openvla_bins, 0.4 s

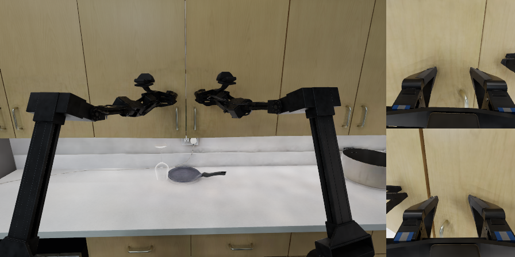R 37 -158 927, -48 -38 79, 87 -12 47, 53. L -105 -151 920, 41 -39 82, 91 9 -41, 57. Camera 627, 0 -97 -25

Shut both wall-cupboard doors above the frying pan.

127 126 136 128 128 128 199 128 126 136 129 127 127 214
